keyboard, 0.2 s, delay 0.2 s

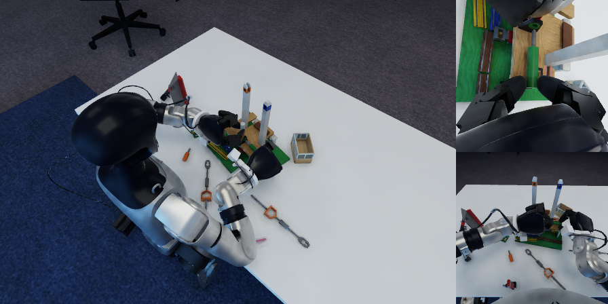R 97 697 489, 5 72 70, 64 -56 53, 13, tips -12 74 127, -12 95 125, -49 43 59. L 40 650 557, 89 23 40, 41 -1 -91, 12, tips 5 72 124, 7 91 130, 46 40 57. Camera 794, 0 81 58, 100 0 0

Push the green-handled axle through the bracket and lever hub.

R> a1 f1 x13 L> r1 x12
